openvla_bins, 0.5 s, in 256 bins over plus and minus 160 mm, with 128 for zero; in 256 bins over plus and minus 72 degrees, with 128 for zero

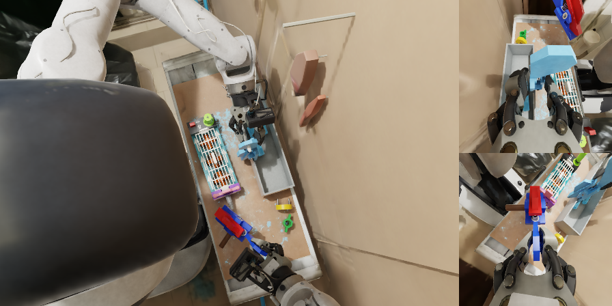R 66 233 876, -46 -44 77, 58 -81 -11, 11. L 59 -26 943, 20 92 33, -96 25 -12, 30. Camera 1056, 0 -19 -98

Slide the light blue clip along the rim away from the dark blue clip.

132 67 98 117 185 97 0 109 65 140 128 128 128 0
